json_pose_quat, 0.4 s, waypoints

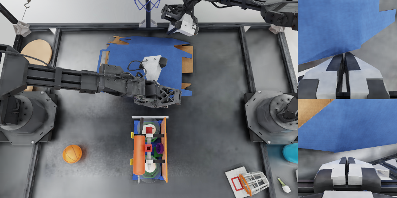R 382 -84 27, -7 41 -91, 9 91 40, 0. L 47 -59 71, 8 -42 -91, -12 -91 41, 0. Camera -127 0 688, 29 1 -96, 0 -100 -1
{"right": {"position": [0.382, -0.084, 0.027], "rotation": [0.043, -0.039, -0.977, -0.206], "gripper": 0.000}, "left": {"position": [0.047, -0.059, 0.071], "rotation": [0.211, 0.975, -0.049, 0.051], "gripper": 0.000}}

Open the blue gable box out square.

{"right": {"position": [0.369, -0.080, 0.016], "rotation": [0.064, -0.034, -0.976, -0.204]}, "left": {"position": [0.054, -0.055, 0.075], "rotation": [0.210, 0.975, -0.043, 0.053]}}
